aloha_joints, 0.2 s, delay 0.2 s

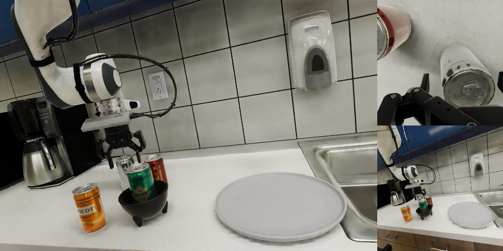R joints 4 19 16 -121 -8 140 3, 547 194 77, 0 0 -100, -33 94 0, 88. Camera -40 -265 293, 92 35 -17, 32 -93 -19
[0.068, 0.327, 0.276, -2.109, -0.142, 2.439, 0.045, 1.00]

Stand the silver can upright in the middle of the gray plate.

[0.068, 0.326, 0.276, -2.111, -0.142, 2.439, 0.045, 0.54]
